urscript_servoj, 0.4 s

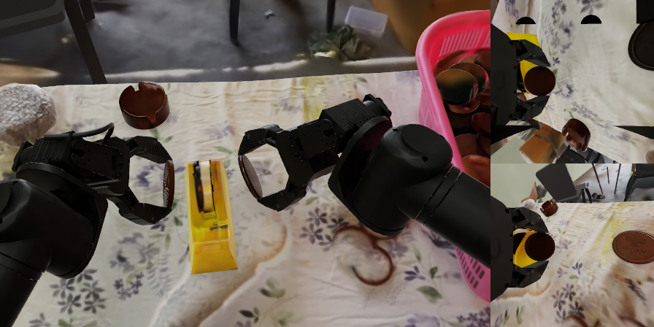R joints -56 -20 63 -74 -160 -17 -56, 584 30 53, 27 49 -83, -82 -34 -46, 77. L joints -39 37 -35 -87 161 -18 70, 578 179 45, 24 -49 -83, 95 -4 30, 79. Camera 153 72 775, 53 -3 -85, -6 -100 0
servoj([-0.9855, -0.3521, 1.0929, -1.2925, -2.7877, -0.2898, -0.9812]) # right
rq_move(73) # right
servoj([-0.6729, 0.6392, -0.6075, -1.5159, 2.8019, -0.3126, 1.2299]) # left
rq_move(68) # left

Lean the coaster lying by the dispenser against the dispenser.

servoj([-0.9719, -0.3160, 1.0565, -1.2684, -2.8230, -0.3856, -0.9897]) # right
rq_move(102) # right
rq_move(103) # left
